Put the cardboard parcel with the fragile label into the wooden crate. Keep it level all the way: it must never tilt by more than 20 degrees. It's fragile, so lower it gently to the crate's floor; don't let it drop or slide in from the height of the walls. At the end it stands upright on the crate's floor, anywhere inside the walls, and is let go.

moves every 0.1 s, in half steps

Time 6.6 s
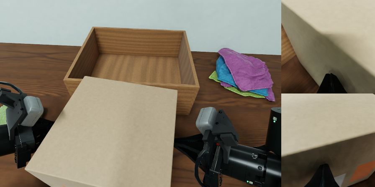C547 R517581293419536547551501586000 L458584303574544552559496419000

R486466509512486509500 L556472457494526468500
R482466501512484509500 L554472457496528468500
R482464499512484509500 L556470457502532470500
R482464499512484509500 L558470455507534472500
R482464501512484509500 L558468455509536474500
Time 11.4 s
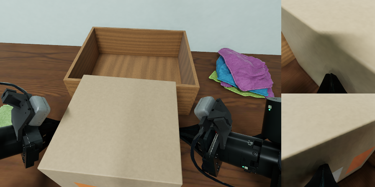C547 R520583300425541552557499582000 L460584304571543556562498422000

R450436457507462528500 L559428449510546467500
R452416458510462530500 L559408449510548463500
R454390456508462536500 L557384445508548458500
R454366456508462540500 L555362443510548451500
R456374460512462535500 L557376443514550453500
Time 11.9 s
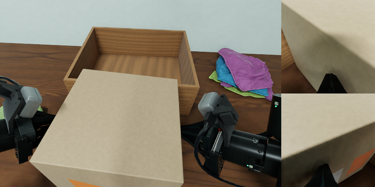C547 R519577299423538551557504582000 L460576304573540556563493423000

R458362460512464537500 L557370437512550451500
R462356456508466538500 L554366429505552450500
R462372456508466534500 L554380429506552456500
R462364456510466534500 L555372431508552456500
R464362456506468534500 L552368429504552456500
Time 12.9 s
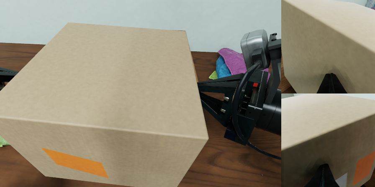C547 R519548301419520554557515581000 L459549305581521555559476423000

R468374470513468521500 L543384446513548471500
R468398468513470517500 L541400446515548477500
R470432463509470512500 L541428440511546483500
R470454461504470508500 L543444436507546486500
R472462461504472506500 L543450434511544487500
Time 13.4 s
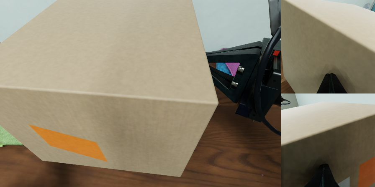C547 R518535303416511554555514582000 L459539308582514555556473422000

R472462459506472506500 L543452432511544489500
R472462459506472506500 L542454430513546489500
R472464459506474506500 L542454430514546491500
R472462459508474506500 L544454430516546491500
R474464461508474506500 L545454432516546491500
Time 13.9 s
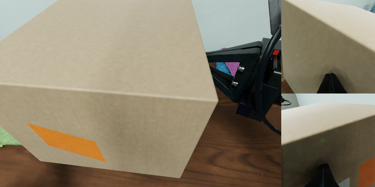C547 R518535303416511553554515583000 L459539308582514555556471423000

R474466461506474504500 L545454432516546491500
R474466461506474504500 L545454432516546491500
R474466461506474504500 L545452432516546491500
R474464463508474504500 L544452430516546491500
R472464461508474504500 L544452430516546491500
R473468473508474504500 L547452444516544491500
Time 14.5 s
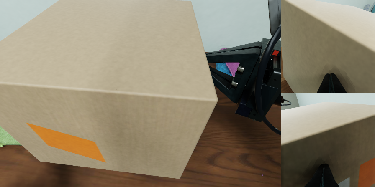C547 R518535303416511553554515583000 L459539308582514555556471423000

R475474483506472506500 L550452457514544491500
R478472507506472506500 L555454479512548493500
R481472525506470506500 L558458495510550493500
R482468539506470506500 L562454507514554495500
R482464545508470504500 L565450509518554495500
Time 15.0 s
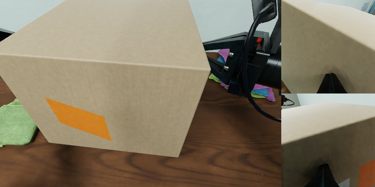C547 R520537315415511551552519583000 L460540320585516551553469421000

R479460529510470503500 L564446495522554495500
R478456531512470503500 L564444497522554493500
R476456535514468503500 L568444503522556493500
R473456525514468503500 L568444493522556493500
R471458528514468503500 L570446492522556491500
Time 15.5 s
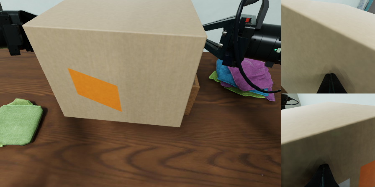C547 R522538329413511548549520585000 L463540334588517544547470417000

R470456534514466503500 L572444496522558491500
R467456526514468503500 L571442486522556491500
R465458526514470503500 L575446486520556491500
R463456522514470503500 L575448484517554489500
R463452526514470503500 L577448486517554489500
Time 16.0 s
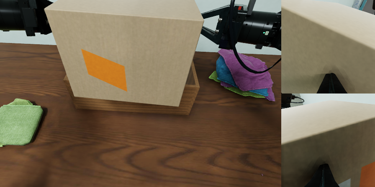C547 R525538343411510544545520587000 L465538347591517537541471413000

R458454508512472501500 L574452468515550489500
R456454500512474501500 L574452460515548489500
R456452496514474501500 L574450458515546489500
R456454496514474501500 L574450460513544487500
R454456492514476501500 L574452456513542487500
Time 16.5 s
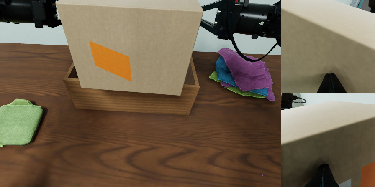C547 R526537349410510543544520587000 L467538353592518534538471412000

R451456488512476501500 L574454454511542487500
R451456482512476501500 L571450448511542489500
R451454484512476501500 L571448448511540489500
R449456485512476501500 L573450448513540489500
R449458489512476501500 L574452452513540489500
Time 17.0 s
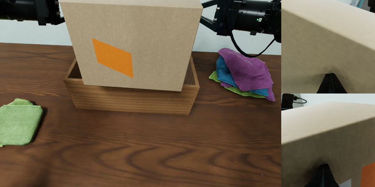C547 R526537352410509543544520588000 L467539356593518533537471412000

R449460485510476501500 L574452450513540489500
R449458479510476501500 L573452446513540489500
R447456473512476501500 L573450440513540489500
R447456473512476501500 L571448438513540489500
R446458471512476501500 L571450438513540489500
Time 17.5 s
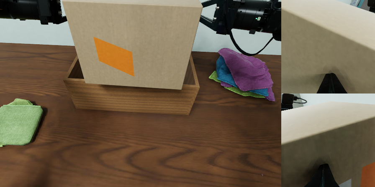C547 R527537354410510543544520588000 L467539357593518533537470412000

R446458471512476501500 L571450438513540489500
R446458471512476501500 L571450438513540489500
R446458471512476501500 L571450436513540489500
R446458471512476501500 L571452436513540489500
R446458471512476501500 L571452436513540489500
R445456481514474501500 L575450446517542489500
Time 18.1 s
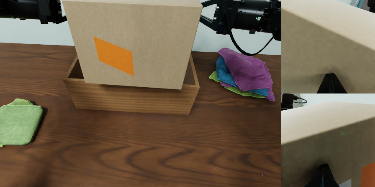C547 R527537354410509543544520588000 L467539358593518532536470412000

R445454491518472499500 L578448456522542491500
R444450511520470497500 L583446474522544493500
R445448525522468495500 L587446486522546495500
R444448537524466495500 L590444499524548495500
R442446543528466495500 L592444505526548495500
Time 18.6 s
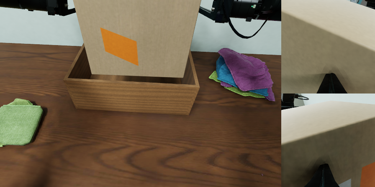C547 R528536366409512540542519589000 L469539368593521529534470411000

R438454535528464495500 L596450501526546493500
R431462526526462497500 L598456493526546493500
R429478512526462497500 L595470479522544493500
R424488502524464499500 L595480473522542493500
R421500486522464499500 L594498461520540491500
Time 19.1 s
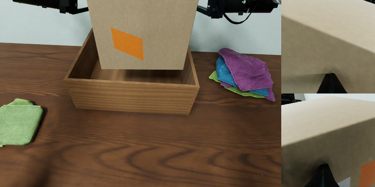C547 R530542378408518536539516591000 L471544378594525524530473409000

R417504476518466499500 L594510453516540491500
R414512468518466501500 L593520443512538491500
R412518466516468501500 L593528439510538491500
R410522463512466503500 L591532437510536491500
R408530459508466504500 L591536439507536490500
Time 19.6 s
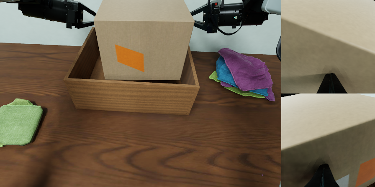C547 R531555380409524534538513592000 L471556378593530521529475408000

R408536459506466506500 L589538441507536490500
R406536459506466506500 L589536443507536490500
R404530455505466510500 L589530443507534490500
R402528455505466512500 L587524443507534488500
R402520455503466514500 L587516443507534486500
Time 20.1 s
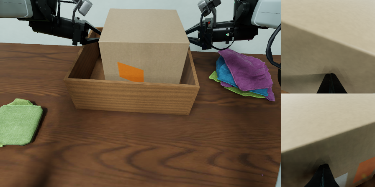C547 R531569380411531533537511592000 L472570378592535520529476407000

R400512457501466516500 L589510443505534484500
R402502457503468518500 L589502441505534482500
R402496455501468520500 L591498439505534480500
R402492455501468522500 L591496439505534480500
R402490457501468524500 L589496439503534478500
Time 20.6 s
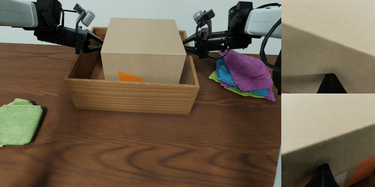C547 R531578380412534532537510592000 L472577378591537520529477407000

R400492457501468524500 L589496439503534478500
R400492455501468524500 L589496441503532478500
R414482462499474518500 L578484450501526484500
R426478468495480512500 L566474459499520490500
R426476468493480510500 L566470457497522490500
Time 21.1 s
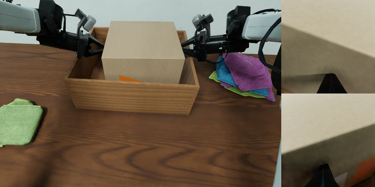C547 R531580380411533533537507593000 L471581379591537520529479407000

R436484471492484508500 L560478461498518492500
R443488477494486506500 L552482465498516494500
R449492479492488504500 L549486469498514494500
R453496480492490502500 L545490472498512496500
R457498482492490500500 L541492474498510498500
R461502484492492500500 L537496476496508498500
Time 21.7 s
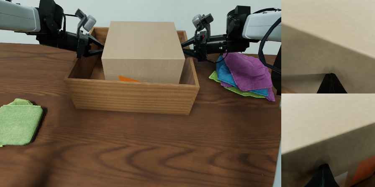C547 R531580380412534532537509593000 L471581378591538520529478407000

R465504486492494498500 L531500478496508500500
R469508488492494498500 L527502481496506502500
R469508488492494498500 L529502480496506502500
R469506488492494498500 L529502480496506500500
R469508488492494498500 L529502480496506500500
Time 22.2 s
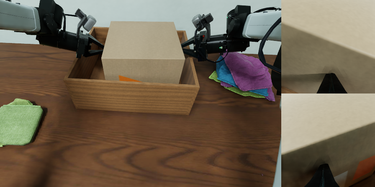C547 R531580380412535532537509592000 L471581378590538520530478407000

R467508488494494498500 L529502480496506500500
R467506488494494500500 L529502480496506500500
R467508488492494500500 L529502480496506500500
R467508488492494500500 L529502480496506500500
R467508488492494500500 L529502480496506500500
R498506498494502492500 L504504492496498506500
R526506509495510486500 L478506505499490510500
R537504514499514484500 L468506510499488512500
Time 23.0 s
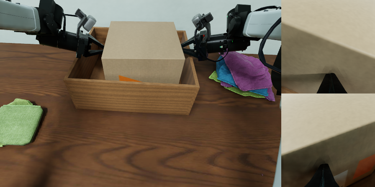C547 R531580380412536532538510592000 L471581378590538520530478407000

R549486512499514486500 L456486508499486512500
R561464509499516486500 L442464507499484512500
R576438498499520486500 L432436495501482512500
R587422488499524486500 L415418488503478512500
R588412463501528486500 L406416467505472514500
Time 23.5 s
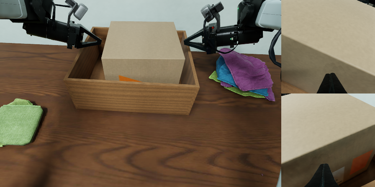C547 R537570378414536535542511590000 L466569376590538523534476409000

R583410444503530486500 L407424447505470514500
R568428420497532486500 L418448424499470512500
R560454415491532488500 L426470418491468512500
R549492439486530491500 L439506441487472511500
R544518466482526491500 L450526465485476511500
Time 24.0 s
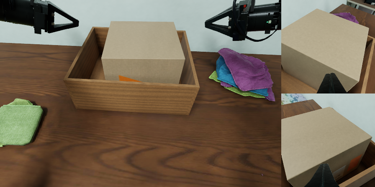C547 R543550364418533547550502587000 L457550363587536534542483411000

R541534482480522491500 L457544482483480511500
R541540484479522489500 L457550486485480513500
R541534482481522489500 L457544484485480513500
R539530484483522489500 L459540486487480513500
R538530490485520489500 L460540492489482513500
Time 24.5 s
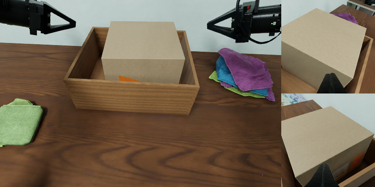C547 R544550361419533547552504586000 L457549360587536535543481412000

R538534496485520489500 L462546494487482513500
R538536500485520489500 L462550498487482513500
R538536500485520489500 L462548498487482513500
R538534498485518487500 L462548498487482513500
R534530500487516489500 L466540502491484512500
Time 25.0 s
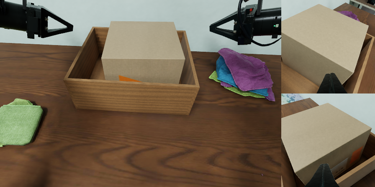C547 R546552361421536550555507583000 L454552359585538537547479414000

R522522503491512488500 L478528503493488512500
R512516501494508492500 L488518503497492510500
R506510502496504494500 L492510502498496506500
R504506500 L496506500
hold
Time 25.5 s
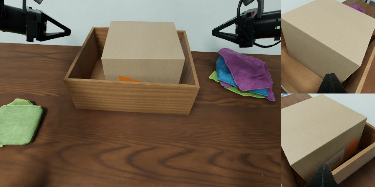C547 R548554361425541551559507580000 L452555360581543540551480417000

hold
R500498502502500500540 L500500498498500498540
R500498502502500500540 L500500498500500498540
R500498502502500500540 L502500500500500498540
R500498500502500500540 L502500500500500500540
